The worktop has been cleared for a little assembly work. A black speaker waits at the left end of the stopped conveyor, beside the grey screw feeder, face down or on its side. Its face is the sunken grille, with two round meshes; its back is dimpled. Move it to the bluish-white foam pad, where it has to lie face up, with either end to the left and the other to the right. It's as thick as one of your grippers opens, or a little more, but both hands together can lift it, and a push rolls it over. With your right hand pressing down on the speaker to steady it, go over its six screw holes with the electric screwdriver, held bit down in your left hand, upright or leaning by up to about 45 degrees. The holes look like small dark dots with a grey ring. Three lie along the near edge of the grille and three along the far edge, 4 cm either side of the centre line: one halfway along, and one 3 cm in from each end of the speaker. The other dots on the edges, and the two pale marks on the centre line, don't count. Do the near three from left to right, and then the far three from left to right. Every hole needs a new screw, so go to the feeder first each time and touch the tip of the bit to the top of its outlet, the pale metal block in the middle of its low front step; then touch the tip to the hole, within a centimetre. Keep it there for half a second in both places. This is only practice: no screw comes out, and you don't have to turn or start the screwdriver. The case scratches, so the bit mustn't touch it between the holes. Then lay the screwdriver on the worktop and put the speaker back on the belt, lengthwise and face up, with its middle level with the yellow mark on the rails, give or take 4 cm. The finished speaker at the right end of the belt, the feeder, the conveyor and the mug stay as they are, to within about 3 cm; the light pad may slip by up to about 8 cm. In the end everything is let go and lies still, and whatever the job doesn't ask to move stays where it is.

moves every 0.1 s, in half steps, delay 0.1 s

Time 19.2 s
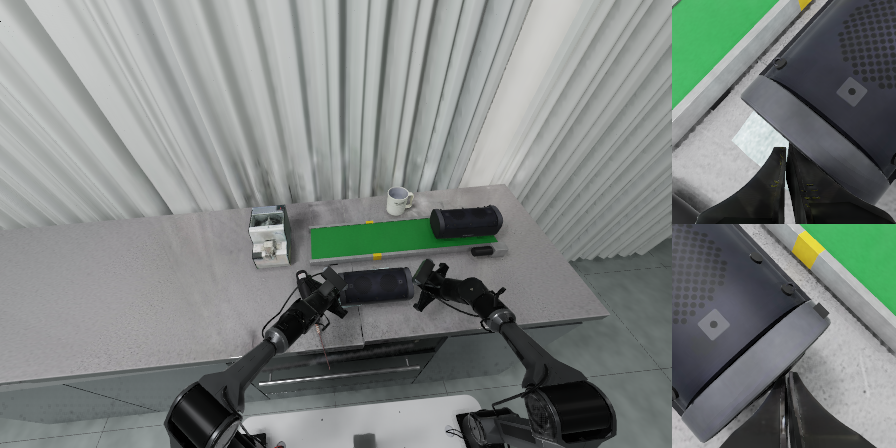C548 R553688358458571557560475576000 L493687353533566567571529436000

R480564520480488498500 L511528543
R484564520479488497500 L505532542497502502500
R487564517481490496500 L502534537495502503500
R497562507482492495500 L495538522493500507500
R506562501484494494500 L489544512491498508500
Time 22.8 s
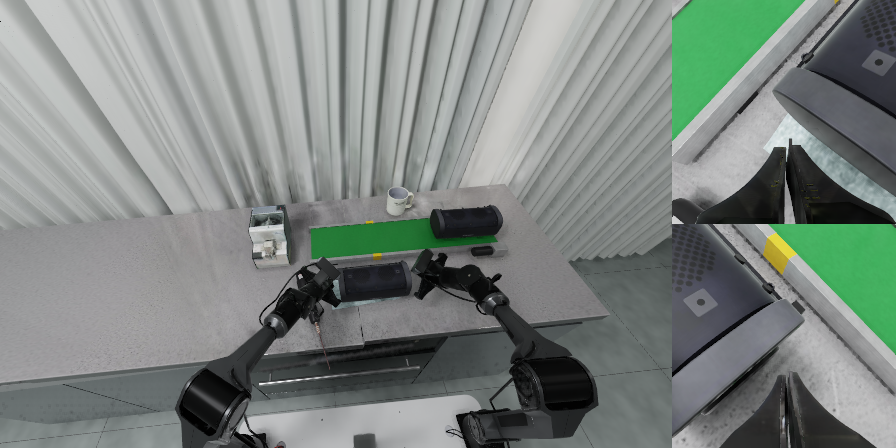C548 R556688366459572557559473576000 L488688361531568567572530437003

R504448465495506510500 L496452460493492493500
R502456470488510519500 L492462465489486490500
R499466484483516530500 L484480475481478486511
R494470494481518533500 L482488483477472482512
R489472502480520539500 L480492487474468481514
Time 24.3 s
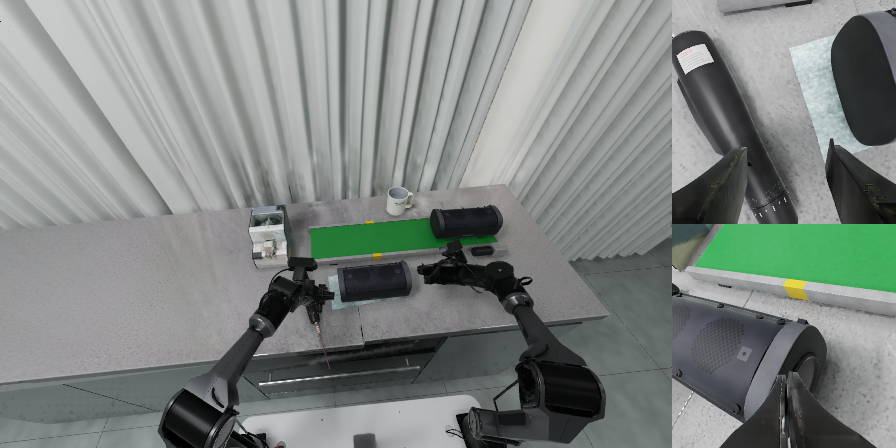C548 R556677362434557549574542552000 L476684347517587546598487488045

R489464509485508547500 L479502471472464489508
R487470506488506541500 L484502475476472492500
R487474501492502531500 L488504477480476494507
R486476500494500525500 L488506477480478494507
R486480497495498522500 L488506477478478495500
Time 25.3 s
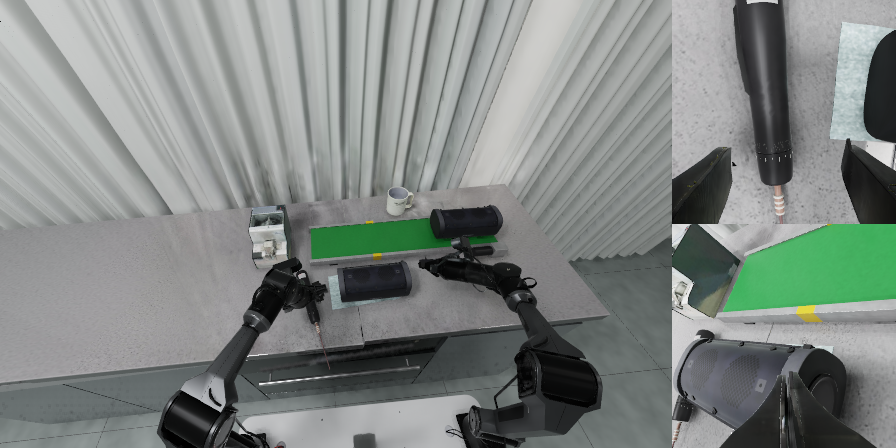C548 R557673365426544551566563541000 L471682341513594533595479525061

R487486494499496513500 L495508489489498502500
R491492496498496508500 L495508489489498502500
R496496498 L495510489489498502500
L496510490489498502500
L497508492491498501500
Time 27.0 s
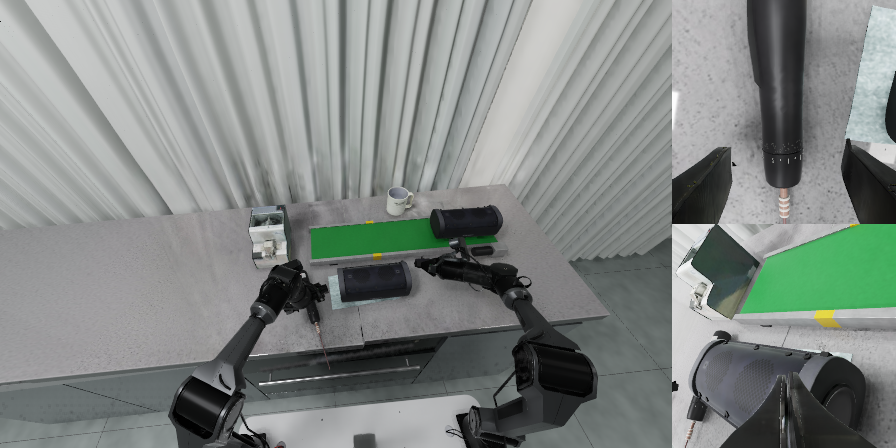C548 R553675366420538547559564549000 L471690342509597522594485531061

R469530492509484499500 L502540518492496503500
R478526488505488497500 L504530514
R484524486502490496500 L505524511
R486524485500492496500 L504526510
R486522485499492498500 L500526504500500500500
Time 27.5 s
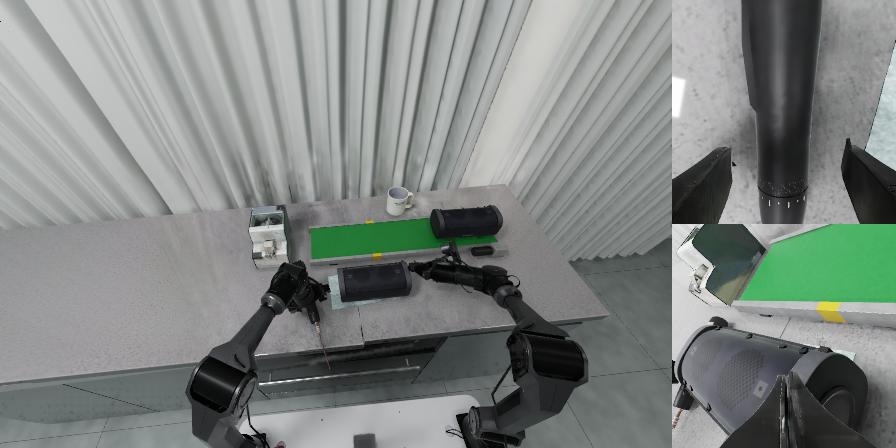C548 R550680366418538544558562554000 L472698345507598518593487533061

R489522486498494497500 L500524500
R491522487498494497500 L500520500
R490528485497494495500 L500520500
R490532485494494494500 L499518498
R492536484494494494500 L498514497
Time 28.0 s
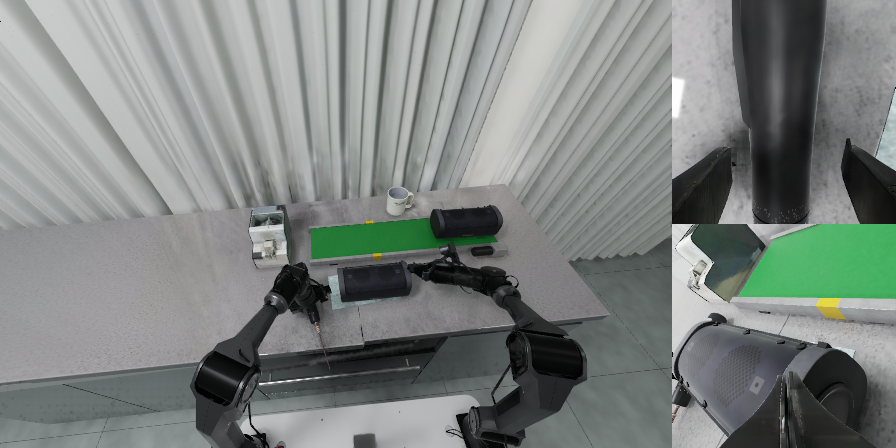C548 R550681366418538544557561555000 L472702346507598518593487533061

R492538484494494494500 L500510496
R492538484494494494500 L500506496500500500460
R492538484493494493500 L500504496500500500460
R492538484491494494500 L498504494500500500460
R492538484491494494500 L500502496500500500466
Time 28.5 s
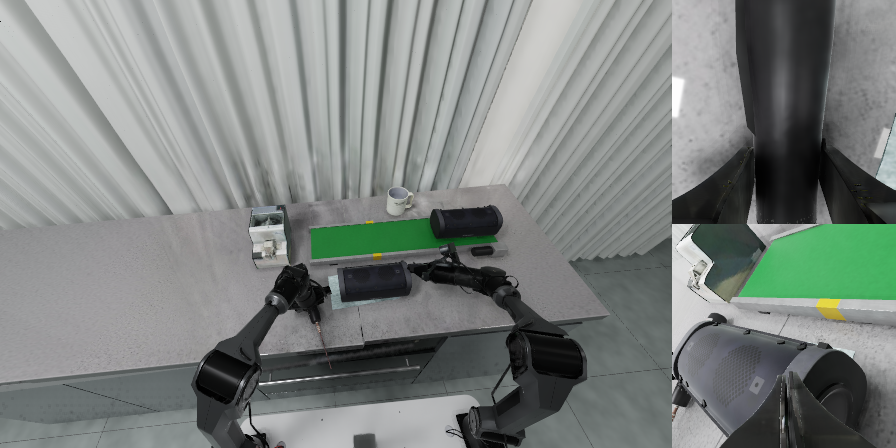C548 R550681366418537544557561555000 L472703346507598518593487534035

R492538484491494494500 L500502496501500502466
R492538484491494494500 L500502496500500500466
R492538484491494494500 L500502496
R492538484491494494500 L498502497
R492538484491494494500 L500502496
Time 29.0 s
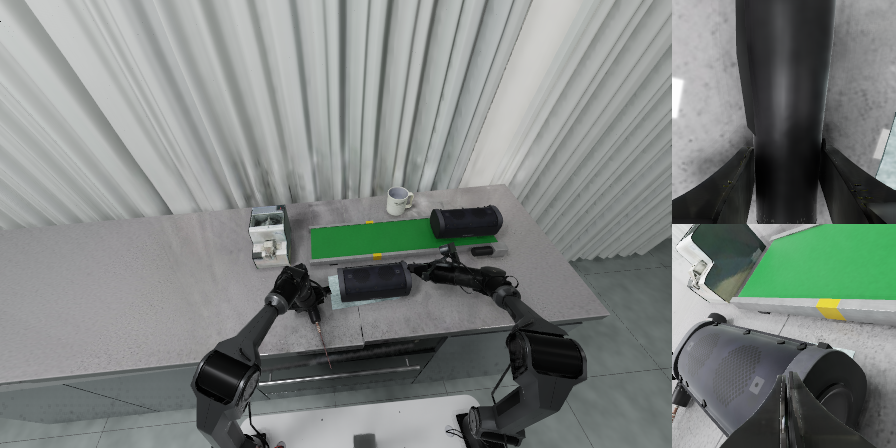C548 R550681366418537544557561555000 L472703346507598518593487534035

R492538484491494494500 L500502496
R492538484491494494500 L498502497
R492538484491494494500 L498502497
R492538484491494494500 L498502497
R492538484491494494500
R492538484491494494500
R492538484491494494500
R492538484491494494500
R492538484491494494500 L499490498501500502490
R492538484491494494500 L499480498504500500490
R492538484491494494500 L499454498510500496490
R492538484491494494500 L500430500516500495490
R492538484491494494500 L503404508523502492490
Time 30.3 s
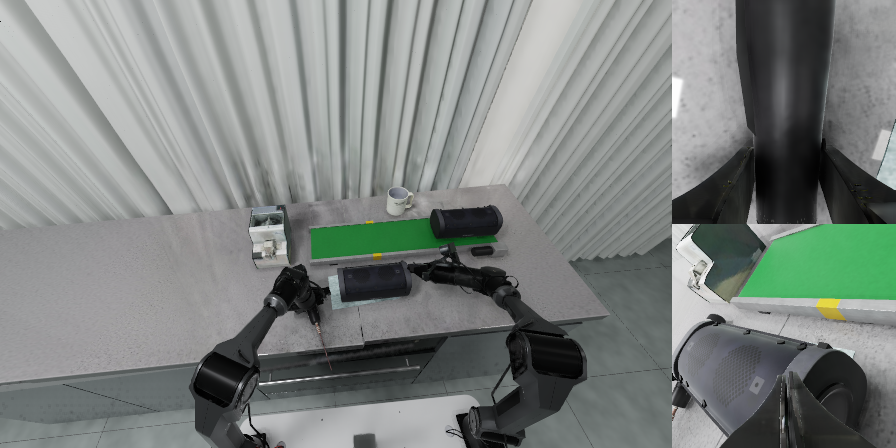C548 R550681366418537544557561555000 L471703345507598517593487535035

R492538484491494494500 L506382520533502488490
R492538484491494494500 L506378543542506488490
R492538484491494494500 L505382561549508488490
R492538484491494494500 L500390583557512490490
R492538484491494494500 L497392599565516490490
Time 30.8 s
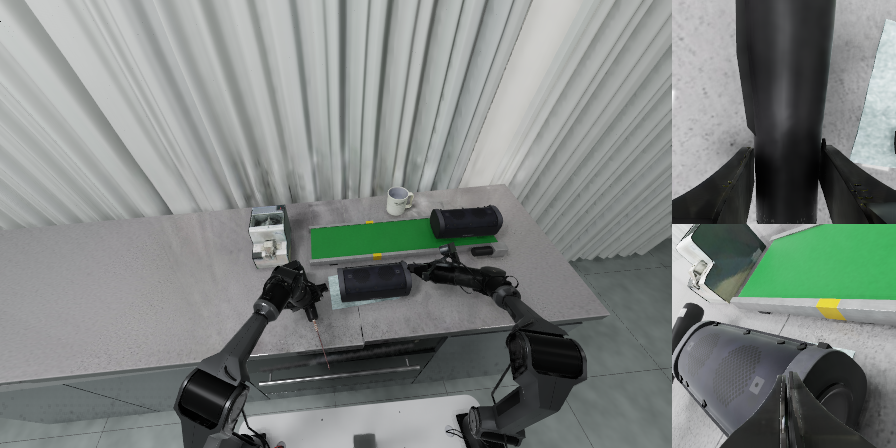C548 R550681366418537544557561555000 L471692345510596527593481533035

R492538484491494494500 L493388609569516494490
R492538484491494494500 L490382608572516494490
R492538484491494494500 L488376605573516496490
R492538484491494494500 L485368602575514499490
R492538484491494494500 L480360598578512500490
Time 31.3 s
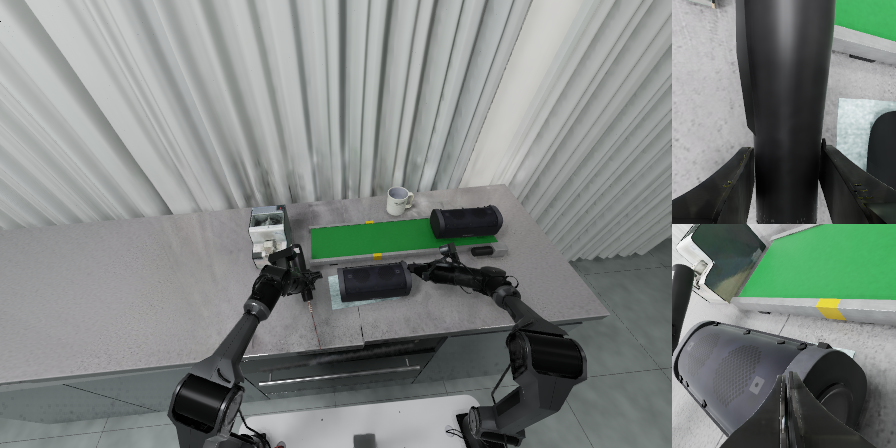C548 R550681366418537544557561555000 L467684360515585551595473518035

R492538484491494494500 L490372577565510499490
R492538484491494494500 L486362575568510502490
R492538484491494494500 L483350577573508503490
R492538484491494494500 L488356567565508501490
R492538484491494494500 L485344569570506503490
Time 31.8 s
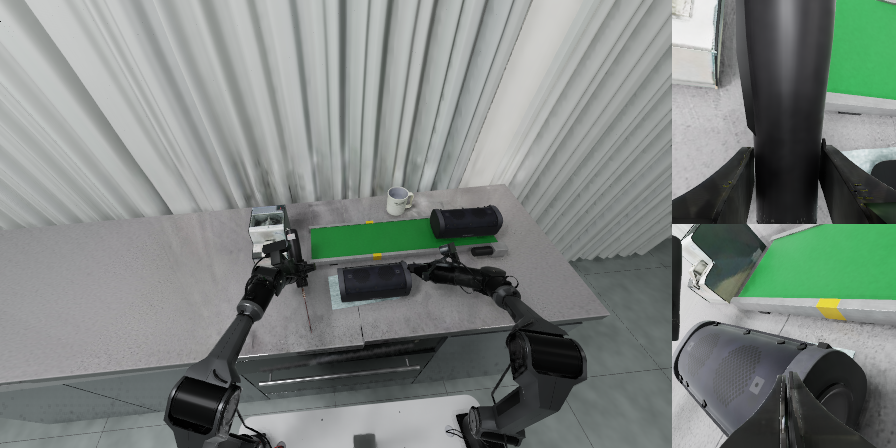C548 R550681366418537544557561555000 L463679368515575565596473508035

R492538484491494494500 L490354556562506501490
R492538484491494494500 L496362550557504500490
R492538484491494494500 L487348551563504502490
R492538484491494494500 L491352546560504502490
R492538484491494494500 L492356543558504501490
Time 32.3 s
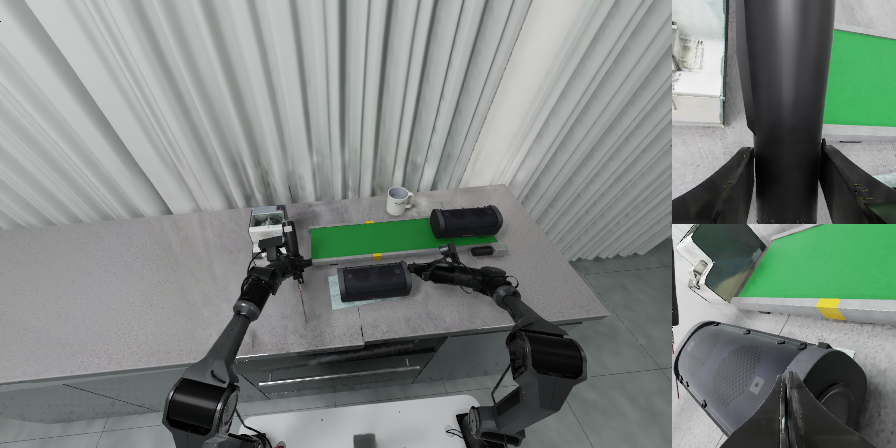C548 R550681366418537544557561555000 L460675372515568572597476503035

R492538484491494494500 L486340549566504503490
R492538484491494494500 L490346544562504501490
R492538484491494494500 L492352540559502500490
R492538484491494494500 L497360533553500497490
R492538484491494494500 L487340539563500502490
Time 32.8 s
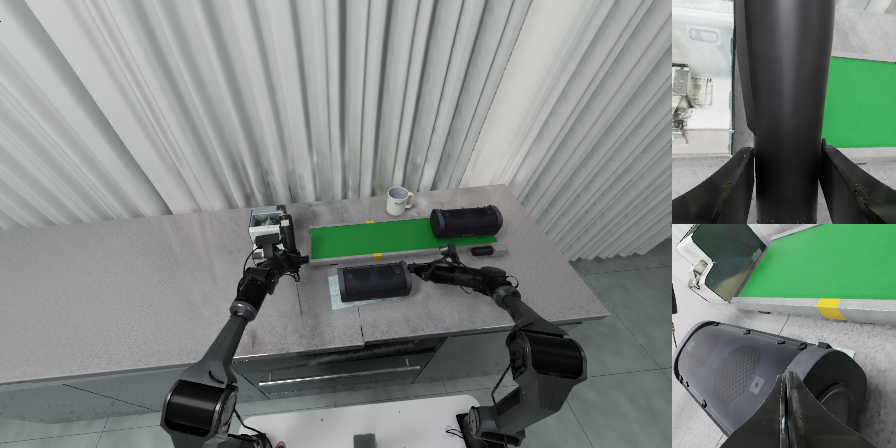C548 R550681366418537544557561555000 L458671375514562577598478499035

R492538484491494494500 L487340539563502502490
R492538484491494494500 L489342535560502502490
R492538484491494494500 L495350529555502501490
R492538484491494494500 L500358526551500498490
R492538484491494494500 L485336533564500504490
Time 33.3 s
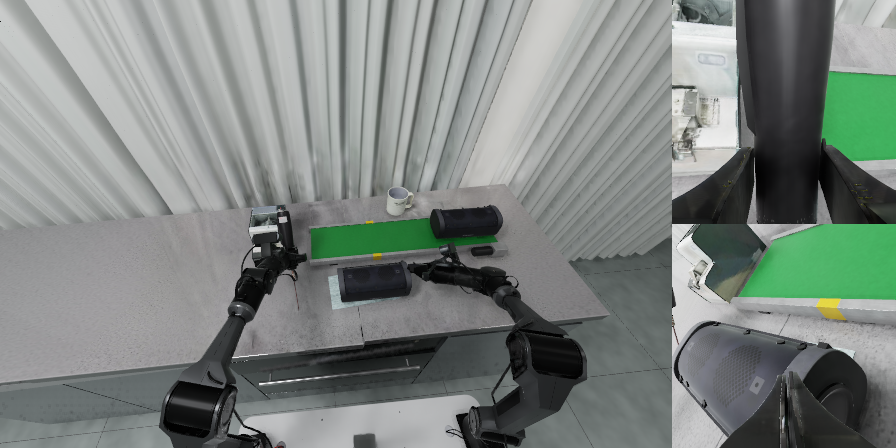C548 R550681366418537544557561555000 L456669377514557581598480498035

R492538484491494494500 L487336535563500502490
R492538484491494494500 L489350531557500504490
R492538484491494494500 L481348529560500505490
R492538484491494494500 L470336531569498511490
R492538484491494494500 L473340529566498510490
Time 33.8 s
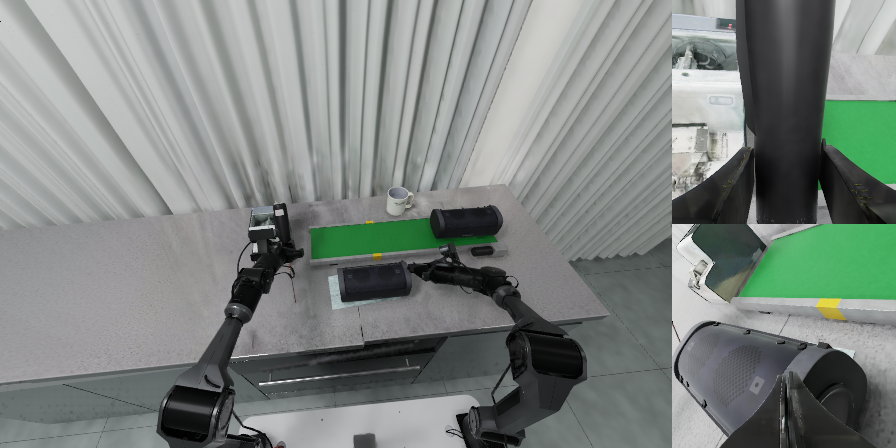C548 R550681366418537544557561555000 L454661379513547587599484495035

R492538484491494494500 L481356522557498504490
R492538484491494494500 L476352515559496507490
R492538484491494494500 L465336515568496514490
R492538484491494494500 L468342513564496511490
R492538484491494494500 L479354508556498507490
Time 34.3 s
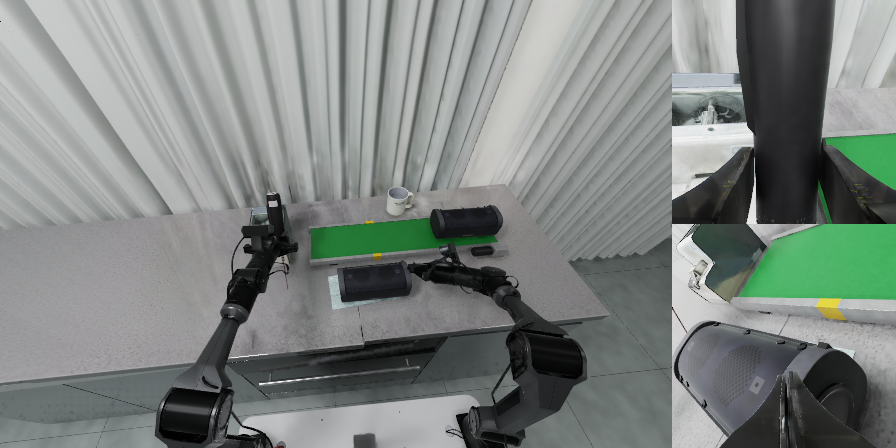C548 R550681366418537544557561555000 L448652383508532594600493494035

R492538484491494494500 L479346501560498509490
R492538484491494494500 L471330499568498514490
R492538484491494494500 L476336499565498513490
R492538484491494494500 L487350494558500508490
R492538484491494494500 L486348492562498512490
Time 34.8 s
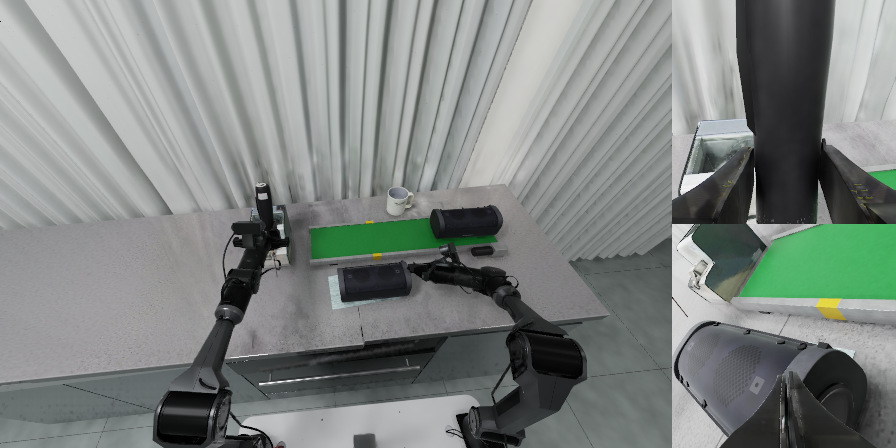C548 R550681366418537544557561555000 L443646385504521598600499496035

R492538484491494494500 L477338491570496517490
R492538484491494494500 L479344490566496515490
R492538484491494494500 L482358495566496510490
R492538484491494494500 L490376499564498507490
R492538484491494494500 L492388503564498504490
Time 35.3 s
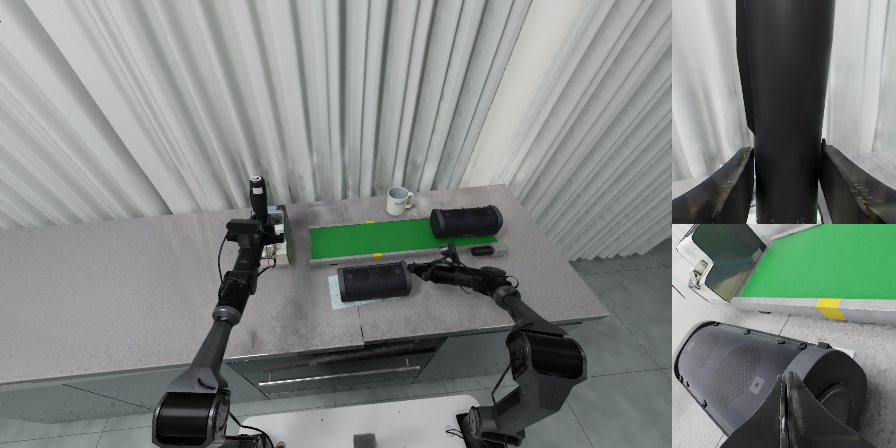C548 R550681366418537544557561555000 L440638386502505600600508497035

R492538484491494494500 L491396501559498503490
R492538484491494494500 L494400499556498502490
R492538484491494494500 L495400496553498502490
R492538484491494494500 L497396492553498502490
R492538484493494493500 L497396488548500500490
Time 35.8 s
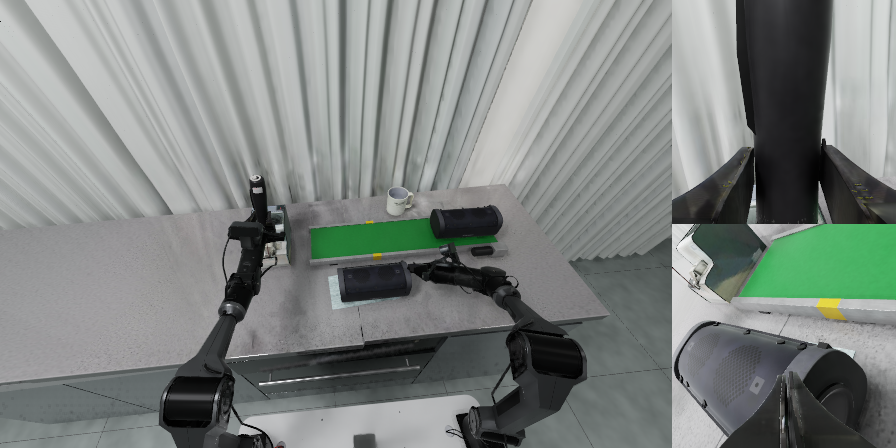C548 R550681366418537544557561555000 L440639389502493600600509499035

R492538484491494494500 L496396483543500501490
R492538484491494494500 L498396482540500500490
R492538484491494494500 L500396481540500500490
R492538484493494493500 L500396481540500500490
R492538484491494494500 L499394479540500500490
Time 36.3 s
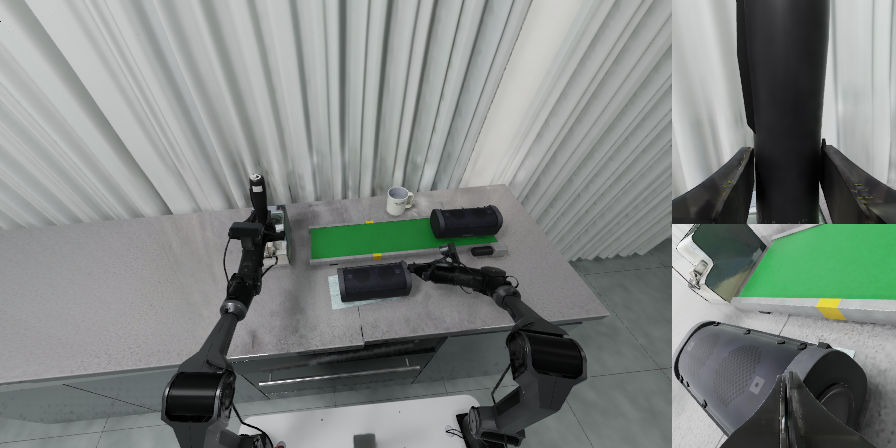C548 R550681366418537544557561555000 L439639390502491600600510499035

R492538484491494494500 L499398479539500501490
R492538484493494493500 L500404481536500501490
R492538484491494494500 L500420481532500501490
R492538484491494494500 L500448486520500502490
R492538484491494494500 L501476490510500501490
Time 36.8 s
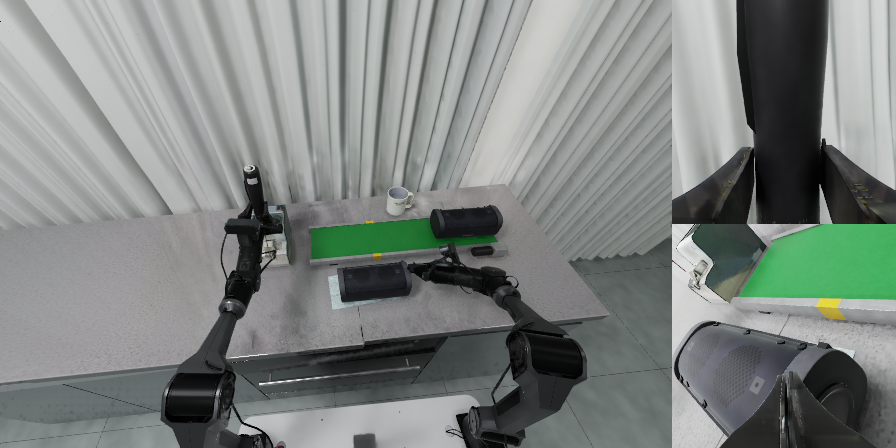C548 R550681366418537544557561555000 L439628389502477597600509501035

R492538484493494493500 L501496497
R492538484493494493500 L500508500
R492538484491494494500 L499510503
R492538484491494494500 L501508502
R492538484493494493500 L501508502
R492538484493494493500 L501508502
R492538484491494494500 L501508502
R492538484493494493500 L501508502
R492538484493494493500 L501508502
